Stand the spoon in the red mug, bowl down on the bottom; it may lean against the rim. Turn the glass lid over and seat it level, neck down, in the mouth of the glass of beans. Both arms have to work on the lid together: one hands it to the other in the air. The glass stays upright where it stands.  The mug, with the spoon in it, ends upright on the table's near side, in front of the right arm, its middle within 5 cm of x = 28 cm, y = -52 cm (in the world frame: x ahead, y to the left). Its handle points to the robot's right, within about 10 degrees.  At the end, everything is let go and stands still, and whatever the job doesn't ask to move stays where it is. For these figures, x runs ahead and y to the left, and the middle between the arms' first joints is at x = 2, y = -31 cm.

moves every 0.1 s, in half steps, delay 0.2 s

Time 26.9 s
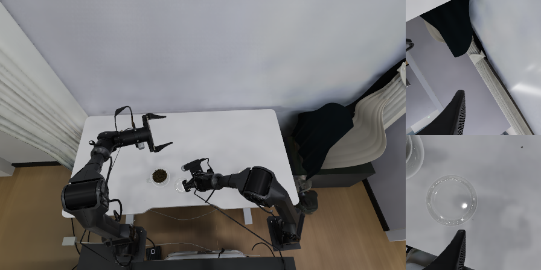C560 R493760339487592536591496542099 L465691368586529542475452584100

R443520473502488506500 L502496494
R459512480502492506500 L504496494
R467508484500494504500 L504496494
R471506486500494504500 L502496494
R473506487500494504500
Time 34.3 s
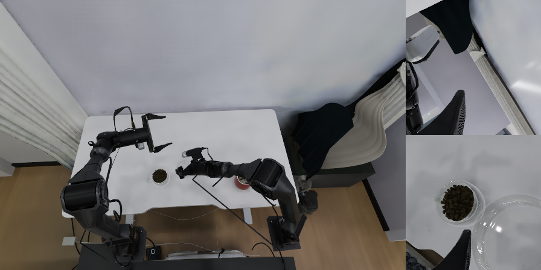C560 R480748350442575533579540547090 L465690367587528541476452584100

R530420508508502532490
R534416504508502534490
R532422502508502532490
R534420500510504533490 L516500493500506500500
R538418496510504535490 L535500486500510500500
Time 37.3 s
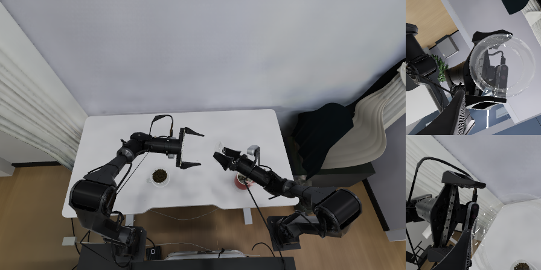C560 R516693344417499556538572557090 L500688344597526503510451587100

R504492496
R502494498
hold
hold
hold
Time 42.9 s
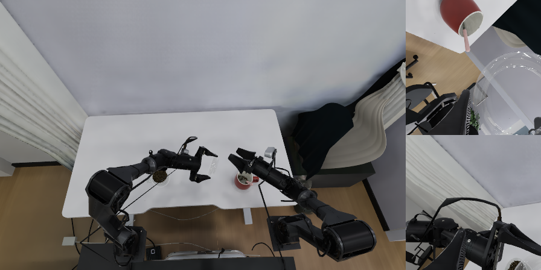C560 R529688340418497556538571559099 L511722340580558514529441575090

L467570482518506535490
L459572482522508539490
L451580477526510545490
L443580479528514548490
L439572481528516548490
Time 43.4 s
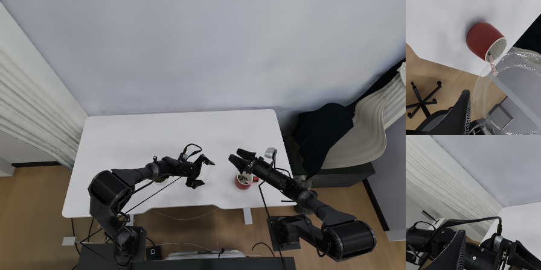C560 R529689340418497557538572559099 L505735337565573519547441565090

L437568483528516548490
L433562482528518548490
L431558484530518548490
L431550488528518548490
L428544490530520548490
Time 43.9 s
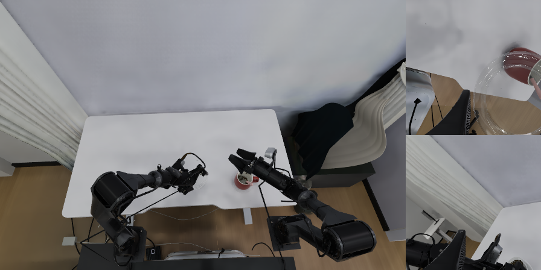C560 R529689340418497557538572559099 L496745333547584526567446551090

L428536494530522548490
L426532494528522548490
L426526496528522548490
L426520498528520548490
L426514500528522548490
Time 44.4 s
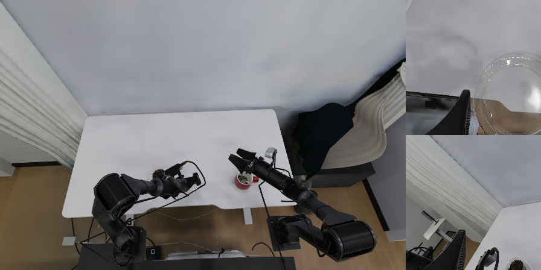C560 R530689340418497557538572559099 L485752331528589536586460531090

L430510502526520543490
L444506501520514533490
L450502501518512531490
L456500504517514529490
L458498504517514529490
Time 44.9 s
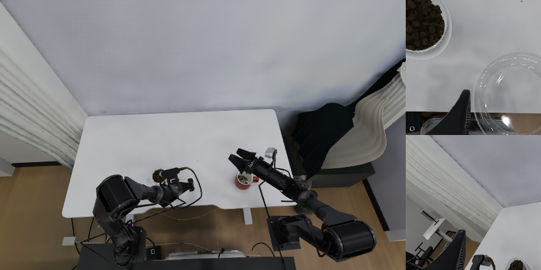C560 R530689340418497557538572559099 L474754330512588546596479516090

L460500504515512525490
L466500502511508521490
L466500502511508519490
L468496504513510521490
L464496504513510523490
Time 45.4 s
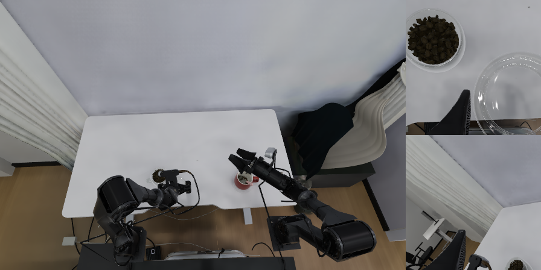C560 R530689340418497557538572558099 L470753331505585552599490508090

L470496504513508521490
L476498503509506515490
L478500503507504510490
L480500503505502510490
L482498503506502508490
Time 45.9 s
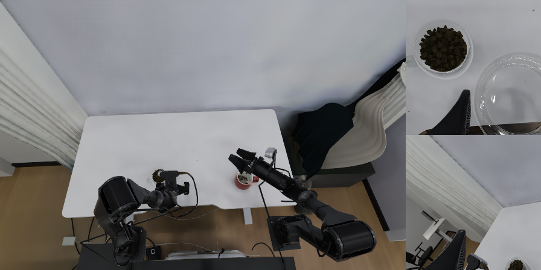C560 R530689340418497557538572559099 L468753331502583555600496503090

L482498503506500508490
L486500501504500506490
L492500502
L496500500
hold
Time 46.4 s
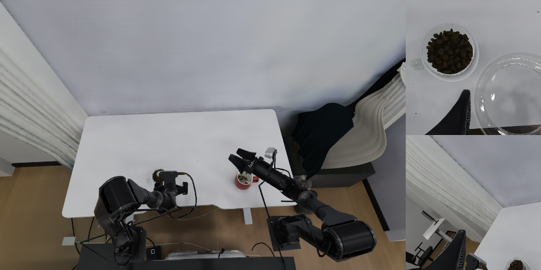C560 R530689340418497557538572559099 L465753331499582557600499503090

hold
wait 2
L485504513
L470506528
L452510544
L443514551
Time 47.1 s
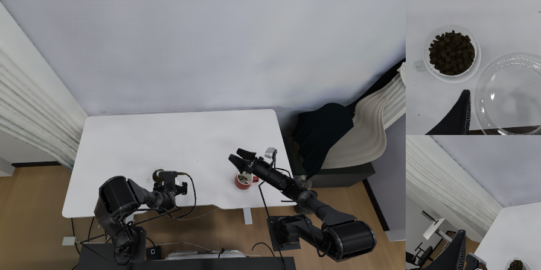C560 R530689340418497557538572559099 L464753332499582558600500502090

L456512540
L456514540
L452514546
L456514538
L460518540
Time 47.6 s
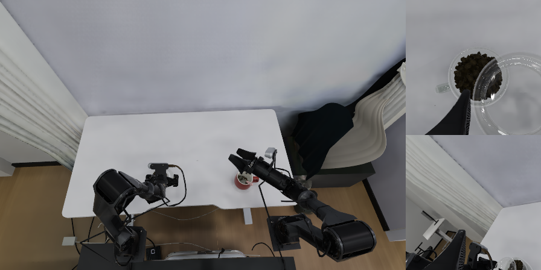C560 R530689340418497557538572559099 L453755342498581558600501501090

L466522542
L474520537
L489526525
L499530516
L501528514
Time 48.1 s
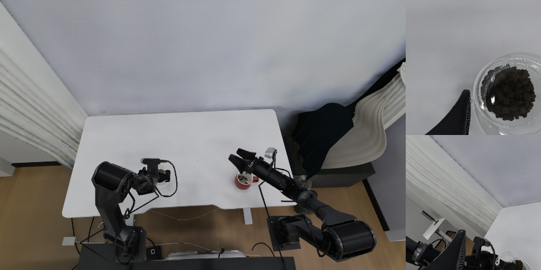C560 R530689340418497557538572559099 L444760348499583556600501500090

L501520516506496498490
L501516516506496498490
L501508516506496496490
L503508516504496496490
L503508514504496496490
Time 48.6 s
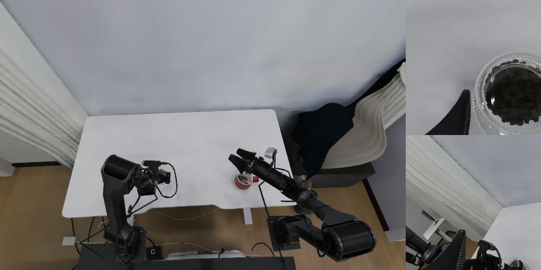C560 R530689340418497557538572559099 L444766348498583556600502500090

L503510514504496496490
L503510512504496496490
L502514508
L502510506
L501502510
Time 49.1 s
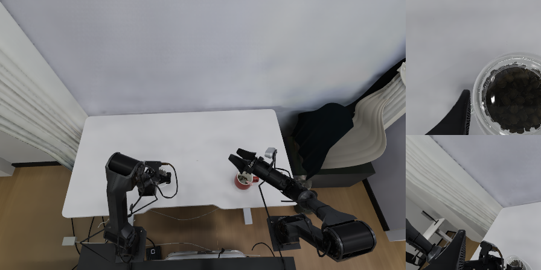C560 R530689340418497557538572559099 L444768349499582557600501500090

L501498510
L501498510
L501498510
L501498510
L502498508
L500500506
hold
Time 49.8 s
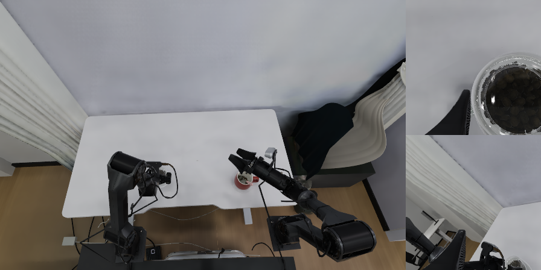C560 R530689340418497557538572559099 L444769349499582557600500501090

hold
hold
hold
L500500500500500500514
L500500500500500500511
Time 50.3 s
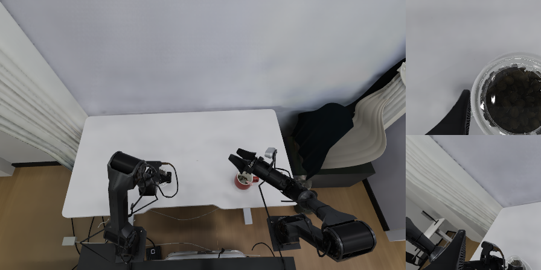C560 R530689340418497557538572559099 L445769350499582558600500502090

L500500500500500500508
hold
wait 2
L500478496
L501458490
L499430474
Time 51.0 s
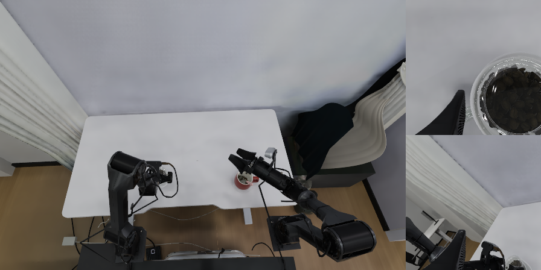C560 R530689340418497557538572559099 L445769350499582558600499502100

L496418454
L496418432492500504500
L496422420492500504500
L498436426492502502500
L500450432492502502500
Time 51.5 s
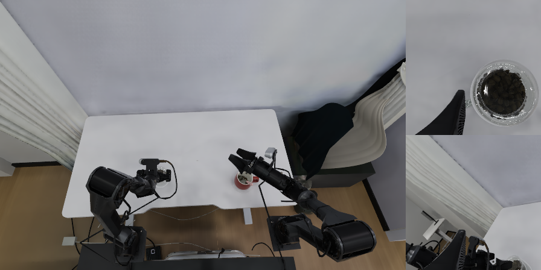C560 R530689340418497557538572559099 L445752346499580560600499502100

L501474452492502500500
L502492468492502500500
L501504480494502498500
L505504486496504500500
L505504486
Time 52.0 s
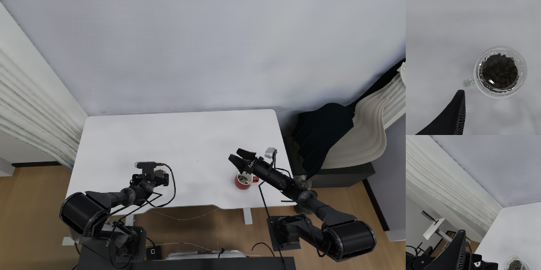C560 R530689340418497557538572559099 L444743338497581559600500504100

L505504486
L505504488
L502504492
hold
hold
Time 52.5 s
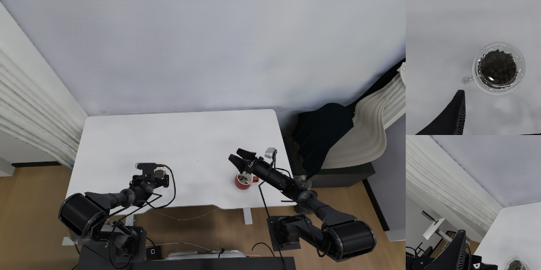C560 R530689340418497557538572559099 L445744337498582558600500503100

hold
hold
hold
hold
hold
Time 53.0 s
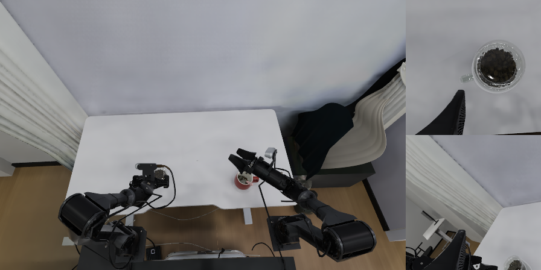C560 R530689340418497557538572559099 L445744336499582557600500502100

hold
hold
hold
hold
hold
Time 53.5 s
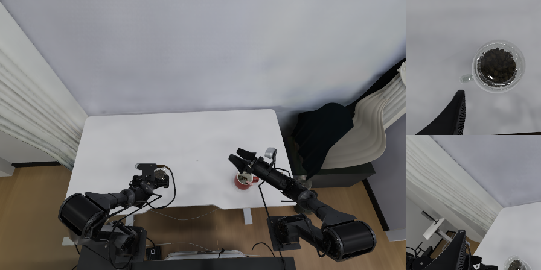C560 R530689340418497557538572559099 L445744336499582557600500502100

hold
hold
hold
hold
hold
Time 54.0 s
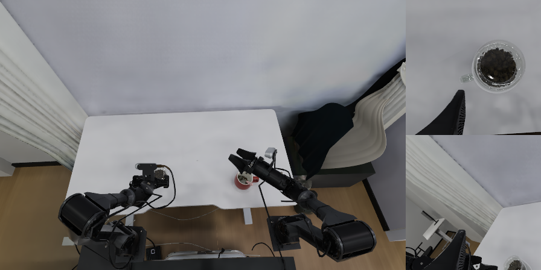C560 R530689340418497557538572559099 L445744336499582557600500502100

done
